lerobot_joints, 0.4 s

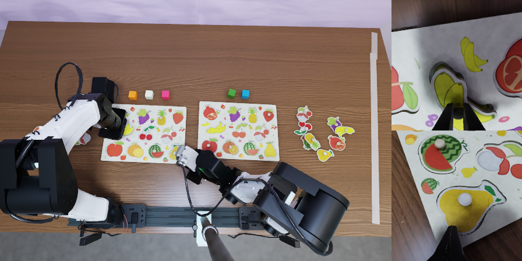R joints 53 98 17 42 -7 -7, 184 39 18, 36 70 -61, 90 -44 2, 0. L joints 1 100 55 -44 0 -79, 287 260 29, 3 0 -100, 99 -16 3, 11. Camera 60 0 795, 29 -1 -96, 1 -100 1
{"right_j1.pos": 53.2, "right_j2.pos": 97.6, "right_j3.pos": 16.6, "right_j4.pos": 42.5, "right_j5.pos": -6.9, "right_j6.pos": -6.8, "right_grip.pos": 0, "left_j1.pos": 0.8, "left_j2.pos": 99.7, "left_j3.pos": 54.7, "left_j4.pos": -43.6, "left_j5.pos": -0.5, "left_j6.pos": -78.7, "left_grip.pos": 11}

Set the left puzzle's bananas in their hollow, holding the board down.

{"right_j1.pos": 53.2, "right_j2.pos": 98.0, "right_j3.pos": 16.3, "right_j4.pos": 38.9, "right_j5.pos": -6.8, "right_j6.pos": -6.9, "right_grip.pos": 0, "left_j1.pos": 0.8, "left_j2.pos": 101.3, "left_j3.pos": 55.1, "left_j4.pos": -43.8, "left_j5.pos": -0.6, "left_j6.pos": -78.8, "left_grip.pos": 4}
